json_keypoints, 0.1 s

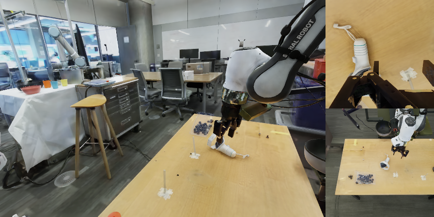R 533 -110 129, 11 -7 -99, 48 88 -1, 65. Camera 469 504 469, 47 -82 -33, -88 -48 -5
{"arm": {"points": [519.2, -101.3, 248.1, 512.3, -147.7, 129.7, 553.0, -72.7, 128.6]}}

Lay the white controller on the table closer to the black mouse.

{"arm": {"points": [510.5, -141.2, 254.4, 507.3, -188.1, 135.9, 546.9, -111.8, 135.9]}}
